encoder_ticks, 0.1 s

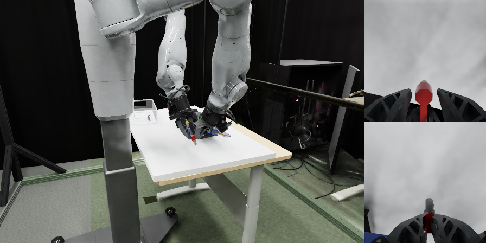R joints 17 -57 -68 -105 -132 11 -26, 282 -100 75, -21 46 -86, -91 -42 0, 7. L joints -19 -98 63 -117 56 14 -22, 271 -76 69, 21 -45 -87, 90 43 0, 27. Camera -75 -883 422, 33 89 -32, 94 -35 0
2246,1400,1279,858,545,2170,1752,7,1828,937,2768,719,2687,2211,1799,27

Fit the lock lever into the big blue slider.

2246,1401,1279,858,545,2170,1752,0,1828,937,2768,719,2686,2211,1799,22
